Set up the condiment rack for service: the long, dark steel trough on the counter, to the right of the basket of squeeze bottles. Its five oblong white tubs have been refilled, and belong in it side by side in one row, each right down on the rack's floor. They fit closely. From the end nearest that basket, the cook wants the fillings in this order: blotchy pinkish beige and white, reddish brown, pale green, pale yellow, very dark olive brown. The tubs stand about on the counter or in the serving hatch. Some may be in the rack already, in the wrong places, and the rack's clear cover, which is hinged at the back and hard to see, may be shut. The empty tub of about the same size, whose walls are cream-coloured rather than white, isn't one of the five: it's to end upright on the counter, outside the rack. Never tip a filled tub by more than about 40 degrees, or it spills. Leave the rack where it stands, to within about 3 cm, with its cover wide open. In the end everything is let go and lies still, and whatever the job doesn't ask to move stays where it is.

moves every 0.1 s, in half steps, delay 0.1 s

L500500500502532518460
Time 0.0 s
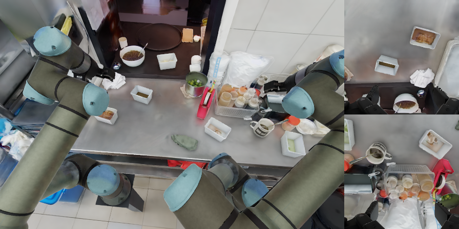C557 R617634370505588547401499511087 L433635387504588547400501508087

L500500500502566534460
L500500500504590548460
L500500500504590546460
L500498500506588548476
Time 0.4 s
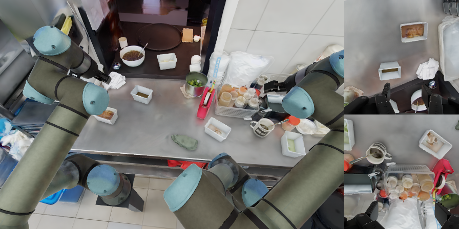C557 R617634370505588547401499511087 L432636387504588546418476552046

L500498500504588546483
L502498500504588548500
L500498500504588546500
L500498500504556530500
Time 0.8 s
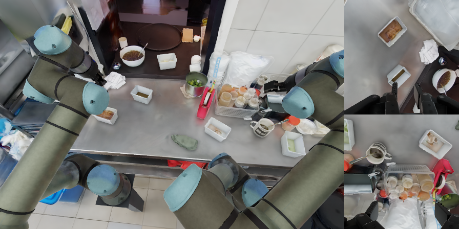C557 R617634370505588547401499511087 L433636387504589546469457585029

L500498500501524512500
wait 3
L503496506
L510488517
L519478538496500500500
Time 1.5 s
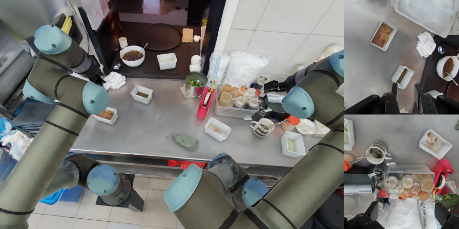C557 R617634370505588547401499511087 L433635388504588546480455587029

L531466559494500501500
L542462580492500501500
L552460598492500501500
L563464617490498501500
